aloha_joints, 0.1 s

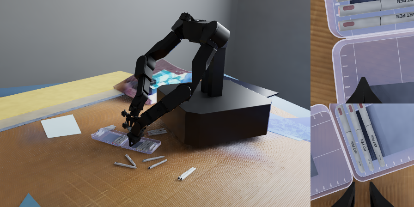R joints -46 11 104 -58 -85 -29 20, 448 -40 60, 38 18 -91, 42 -91 0, 19. L joints 33 -4 -32 25 -4 -30 -21, 483 96 15, 30 -31 -90, -79 -61 -6, 0. Camera 908 1682 881, -32 -88 -34, -94 35 0
[0.572, -0.071, -0.567, 0.443, -0.073, -0.516, -0.358, 0.00, -0.805, 0.192, 1.814, -1.009, -1.475, -0.513, 0.347, 0.19]

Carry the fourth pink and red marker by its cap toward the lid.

[0.570, -0.066, -0.565, 0.433, -0.071, -0.515, -0.382, 0.00, -0.788, 0.173, 1.776, -1.093, -1.535, -0.632, 0.408, 0.18]
